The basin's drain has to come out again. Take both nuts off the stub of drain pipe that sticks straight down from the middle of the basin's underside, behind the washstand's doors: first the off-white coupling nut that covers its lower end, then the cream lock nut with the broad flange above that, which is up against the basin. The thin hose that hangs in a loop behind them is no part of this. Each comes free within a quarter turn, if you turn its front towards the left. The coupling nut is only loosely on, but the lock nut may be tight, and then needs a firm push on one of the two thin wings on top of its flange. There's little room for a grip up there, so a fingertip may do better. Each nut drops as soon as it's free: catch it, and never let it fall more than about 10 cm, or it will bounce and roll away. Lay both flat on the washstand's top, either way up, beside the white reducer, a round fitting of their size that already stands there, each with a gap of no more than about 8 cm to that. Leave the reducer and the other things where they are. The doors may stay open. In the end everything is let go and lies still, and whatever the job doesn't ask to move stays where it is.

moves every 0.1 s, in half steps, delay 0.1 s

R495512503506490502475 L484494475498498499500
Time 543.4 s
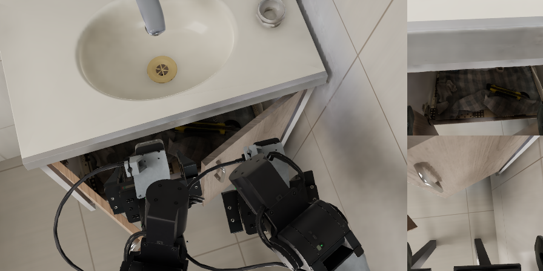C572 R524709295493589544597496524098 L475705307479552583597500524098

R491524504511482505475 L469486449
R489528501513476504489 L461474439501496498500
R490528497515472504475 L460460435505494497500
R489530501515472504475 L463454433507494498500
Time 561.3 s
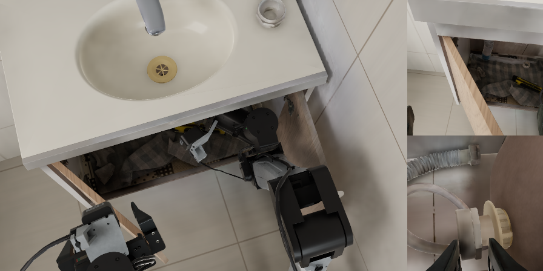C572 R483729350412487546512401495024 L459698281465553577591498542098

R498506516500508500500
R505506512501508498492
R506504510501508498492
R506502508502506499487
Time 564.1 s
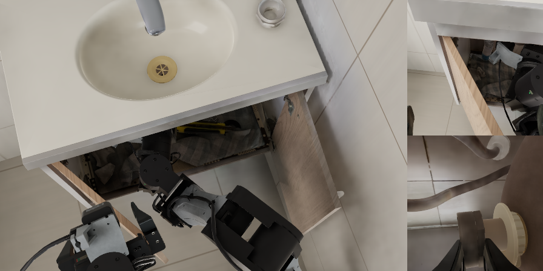C572 R477732350508492599495400492018 L459698281465553577591498542098

R504510499496514507490
R498512501498510508490
R491508502500504508490
R491504502502498509490
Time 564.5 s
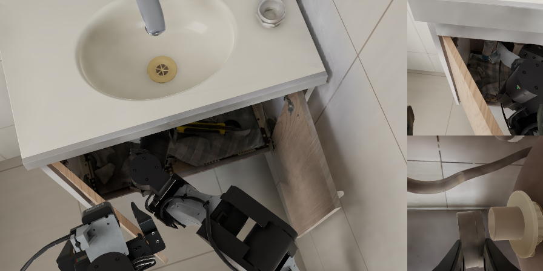C572 R479734349520496598493400497018 L459698281465553577591498542098

R489498503502494507490
R487496502502492507490
R484496504502492507490
R484494504504490507490
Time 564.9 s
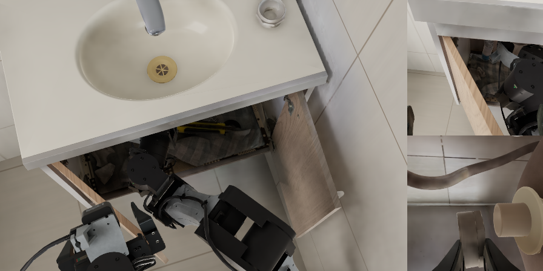C572 R480735349522497597493400498018 L459698281465553577591498542098

R487494502503492505490
R487498502503492503490
R491498502501494502490
R493500502
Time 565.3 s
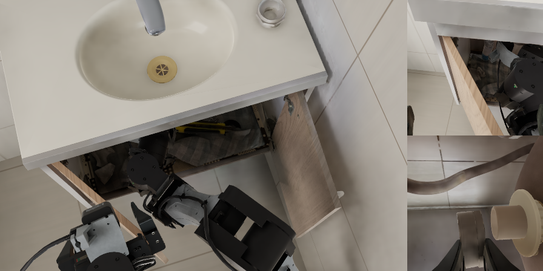C572 R479735349520496598496400497018 L459698281465553577591498542098

R496500501
hold
hold
hold
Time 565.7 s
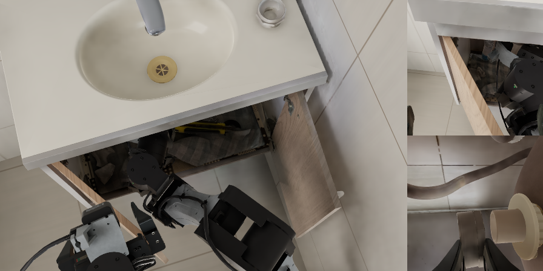C572 R478735350519496598497400496018 L459698281465553577591498542098

hold
R508504479500498500490
R516510459500496500490
R532512440496482499490
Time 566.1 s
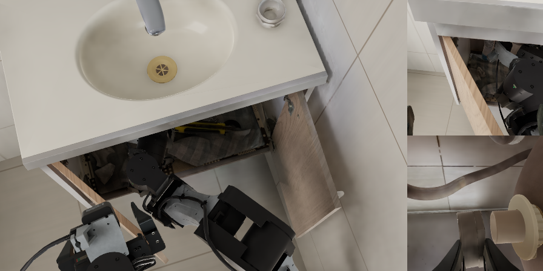C572 R477735349518496598497400496018 L459698281465553577591498542098

R548504435492472500490
R553486436492462506490
R547482438490454512490
R550490440487450509490
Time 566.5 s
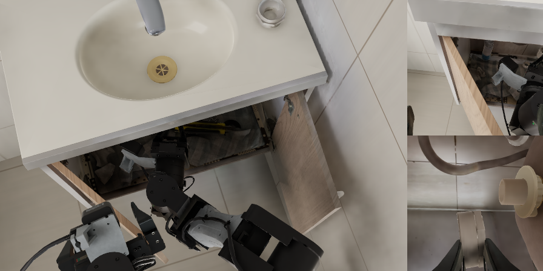C572 R484738338503502600493400502018 L459698281465553577591498542098

R555492439485450508490
R543492460491464508490
R541490460493466509490
R550504454489464501490
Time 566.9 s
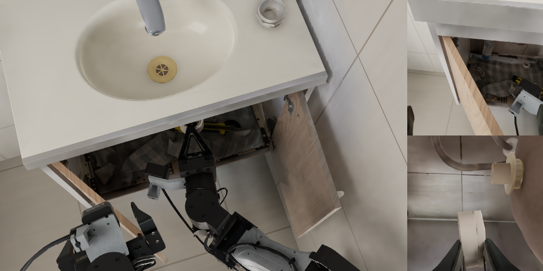C572 R492735329480509598495400508018 L459698281465553577591498542098

R557500454491466502490
R553486453493466504490
R554494449486466498490
R558496444487466496490
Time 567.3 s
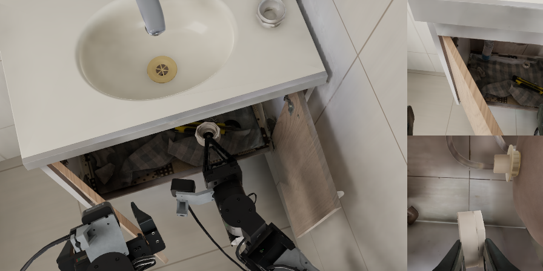C572 R500734324467515593492401514018 L459698281465553577591498542098

R554476449488478499490
R549470452487488494490
R541452466495498496490
R544416477498508499490
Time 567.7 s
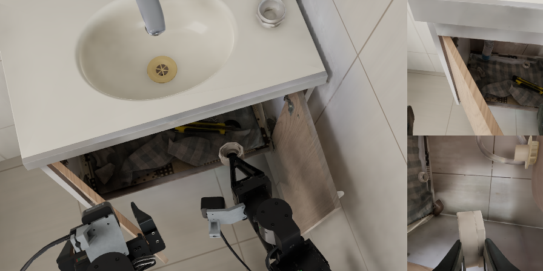C572 R512736314460532586486405529018 L459698281465553577591498542098

R555406482493516496490
R554386494491522495490
R548370505491524495490
R543368516488528497490
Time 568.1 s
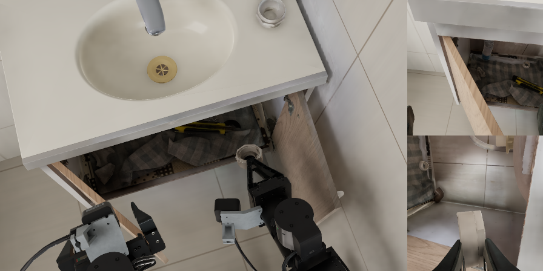C572 R519718309465540585484409537018 L459698281465553577591498542098

R546368521488532497490
R548366522490534497490
R550366522490534497490
R549376531492534498490
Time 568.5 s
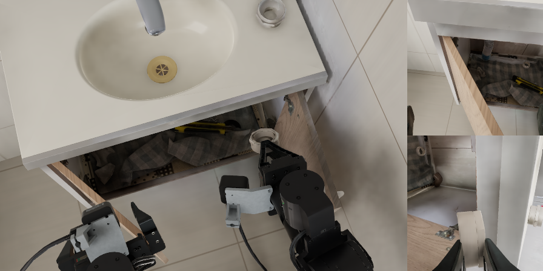C572 R524697311477551583485414549018 L459698281465553577591498542098

R549388541494532498490
R546414559496530499490
R541432574496526499490
R535462583496522499490
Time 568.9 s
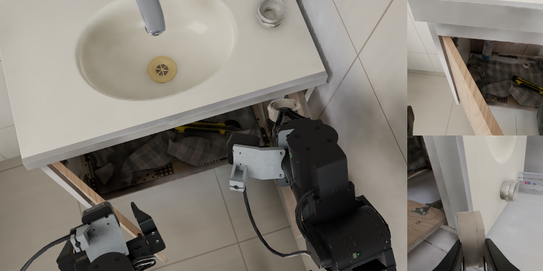C572 R529679319489557581492418557018 L459698281465553577591498542098

R531476582498516499490
R527488574498512499490
R524496576501508498490
R522502571501506498490
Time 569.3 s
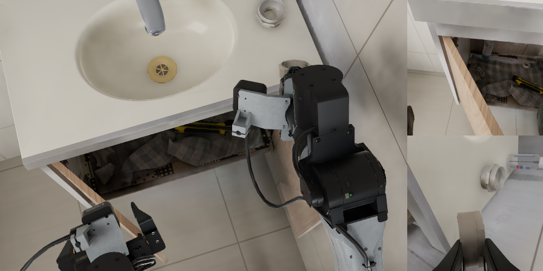C572 R532676334497559581498419559018 L459698281465553577591498542098

R519502566
R516498546
R517504536
R517506528
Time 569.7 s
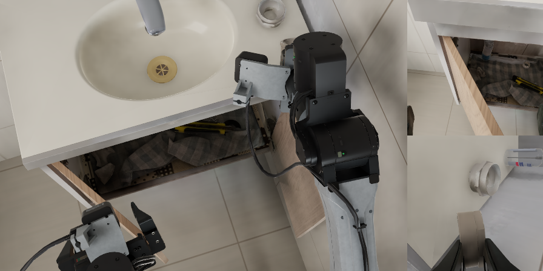C572 R533677344498560580499420560018 L459698281465553577591498542098

R518514526501502496490
R515522521
R514534516495502495490
R515536513495502495490
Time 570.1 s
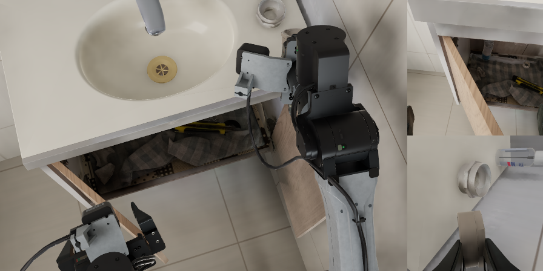C572 R534676348498557582500418557018 L459698281465553577591498542098

R516536502495502495490
R518524497
R519518493
R518510488
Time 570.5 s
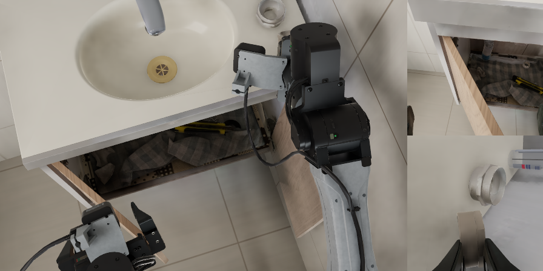C572 R533682350498560580499420560018 L459698281465553577591498542098

R518506488
R517502490
R519500493
R519502493
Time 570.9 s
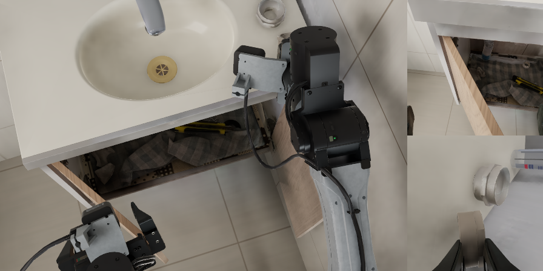C572 R533683349498560580499420560018 L459698281465553577591498542098

R519500493
R517500492
R513498491
R508500494
R506500500
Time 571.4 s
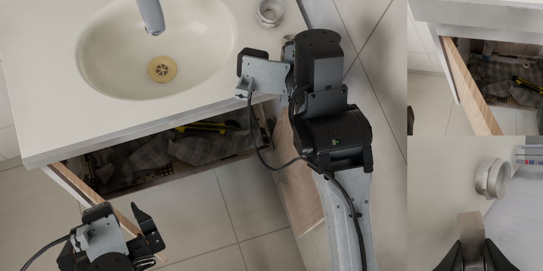C572 R535683348499559581499419559018 L459698281465553577591498542098

R504502501
hold
hold
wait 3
R501500502500502500517
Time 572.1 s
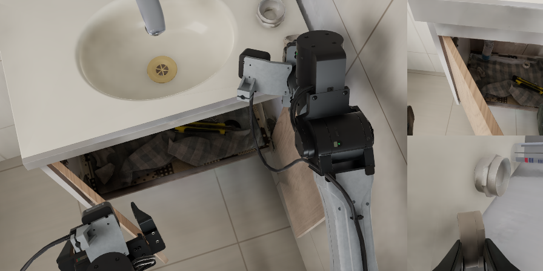C572 R536683348499559581498419559018 L459698281465553577591498542098

R501500504500500500517
R500502492500500500512
R499504481
R499502458
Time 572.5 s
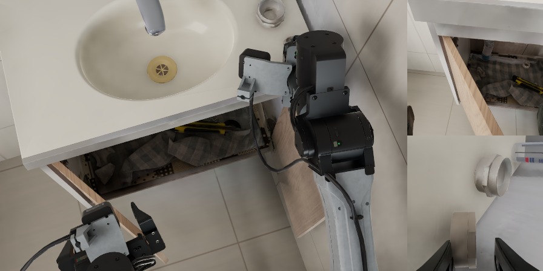C572 R536684348500559580498420559034 L459698281465553577591498542098

R499490444
R499484454
R496486457
R492496462
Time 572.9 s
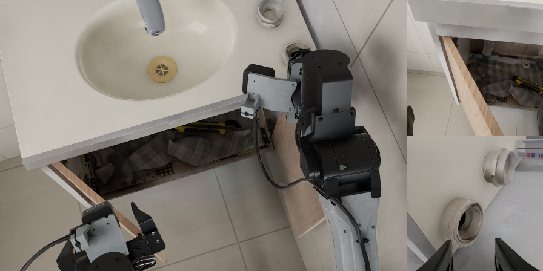C572 R537683342500558581498419558034 L459698281465553577591498542098

R490500464
R491496466
R492494471
R493496473
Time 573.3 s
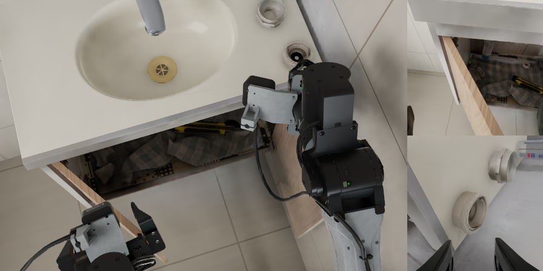C572 R537681336500558581497419558034 L459698281465553577591498542098

R493498475
R492498477
R492496477
R493498481
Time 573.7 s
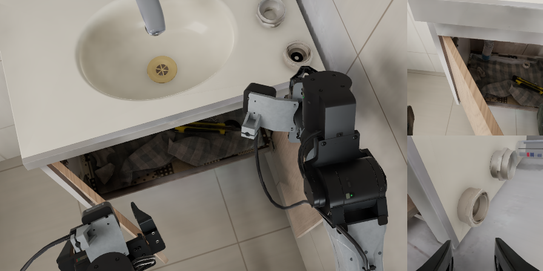C572 R537681333500558581497419558034 L459698281465553577591498542098

R494500486
R493500490
R492500491
R491502493
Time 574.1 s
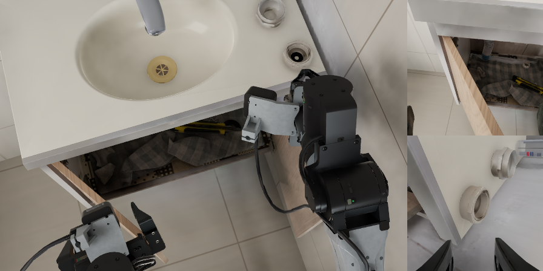C572 R537680332500558581498419558034 L459698281465553577591498542098

R491502493
R491502493
R495500495
R497498497
hold
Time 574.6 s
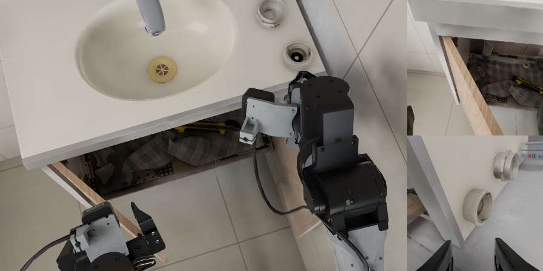C572 R536681331500559581498419559034 L459698281465553577591498542098

hold
hold
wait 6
R484504477510490503492
R466512453519478505492
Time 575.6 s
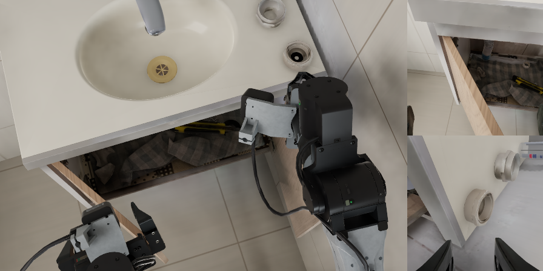C572 R536681331499558581498419558032 L459698281465553577591498542098

R465518446517478505489
R461540456514472502487
R453566474515468500490
R456576485505470497500
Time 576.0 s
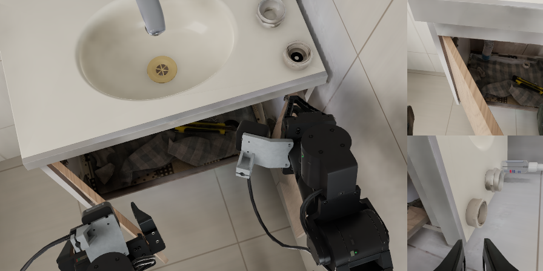C572 R531681322488545589497411545016 L459698281465553577591498542098

R458584488504470495500
R457586496507470498500
R457598496505470495500
R457602496505470497500
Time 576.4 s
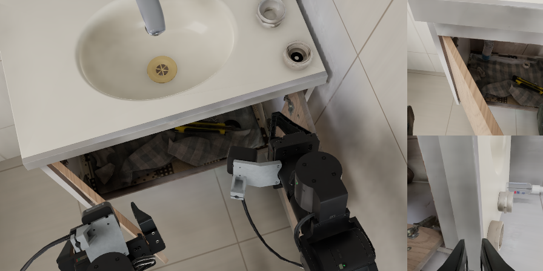C572 R526691320477537590493407537014 L459698281465553577591498542098

R455602496507470498500
R456602494507470498500
R455602498506468500500
R452602499506468500500
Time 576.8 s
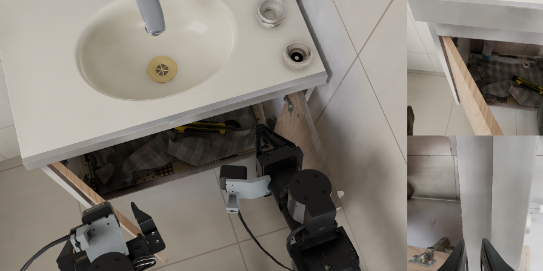C572 R521704320465529589490404527014 L459698281465553577591498542098

R457598498504470499500
R457596506504470501500
R452592515508468502500
R464576510502474501500
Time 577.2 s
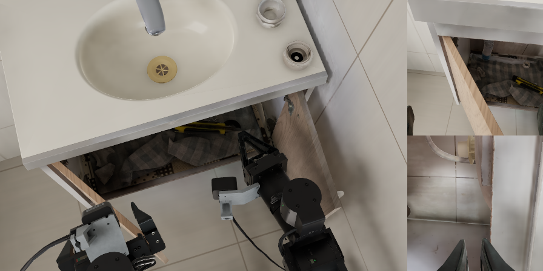C572 R514714321452518586491402516014 L459698281465553577591498542098

R464578525496474499500
R459564540503474503500
R454554553507472506500
R454562558500472506500
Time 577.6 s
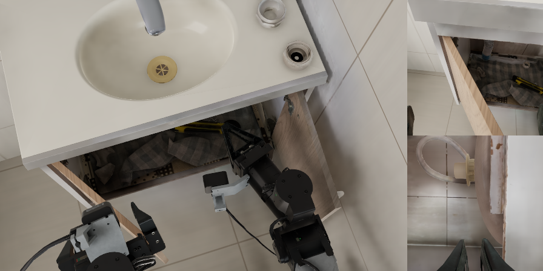C572 R506719327441509580494400507014 L459698281465553577591498542098

R470554539495480503500
R468538539498478508500
R464512546508476515500
R472514540503480511500
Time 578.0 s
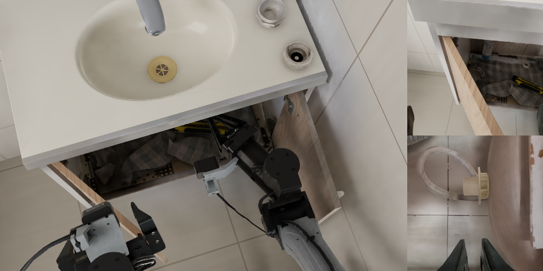C572 R500725336432503573497400502014 L459698281465553577591498542098

R475512537501478513500
R476494535508478515500
R477496537506478514500
R485510523499484510500
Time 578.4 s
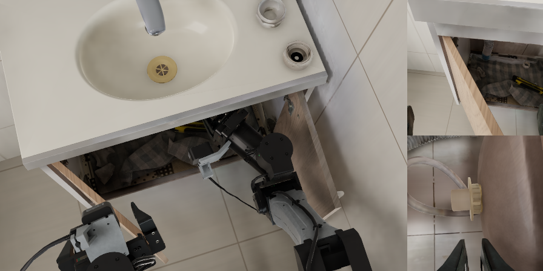C572 R494724343424493565505400495014 L459698281465553577591498542098

R490506520502486509500
R492504521504486509500
R494506521502488507500
R496512520498488506500
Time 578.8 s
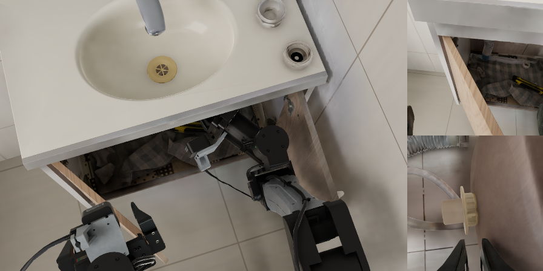C572 R491723345420487559511401492014 L459698281465553577591498542098

R497508518501490504500
R498508520503490505500
R499510518503492505500
R501512517499494504500
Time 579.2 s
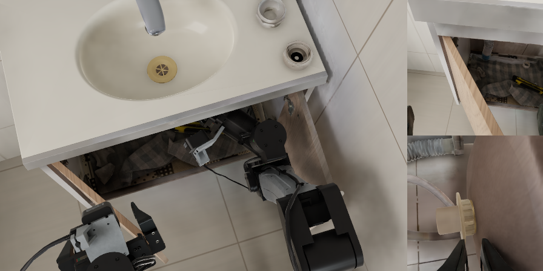C572 R488723347417481553515402489014 L459698281465553577591498542098

R507514512
R510512509
R510512509
R510512509
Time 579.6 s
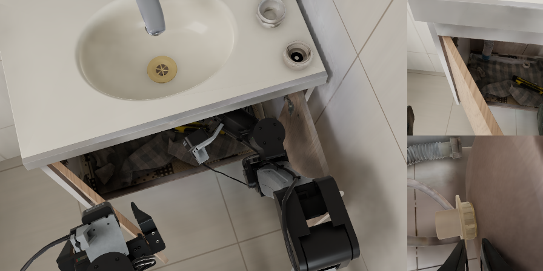C572 R488723348416480551517402490014 L459698281465553577591498542098

R512512510
R510510509
R505506505
hold
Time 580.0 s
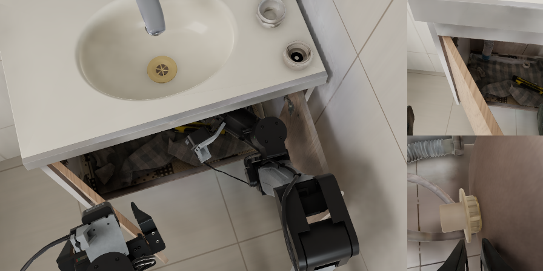C572 R489724349416481551517402491014 L459698281465553577591498542098

hold
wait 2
R495498505501496502500
R487498511501492502500
R484500512499494502500
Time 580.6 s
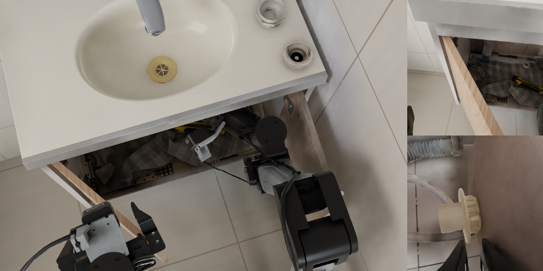C572 R488724350416480550517402490014 L459698281465553577591498542098

R483502510
R482500505
R480502505
R478504504
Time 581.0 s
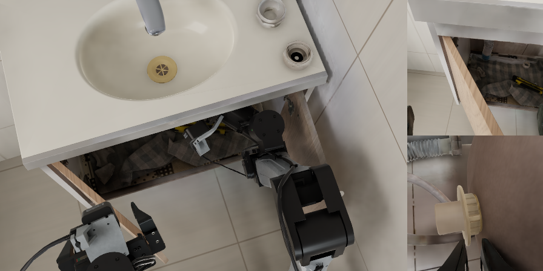C572 R487723352416479549518402489014 L459698281465553577591498542098

R474506505
R478506504
R483504501
R487504501
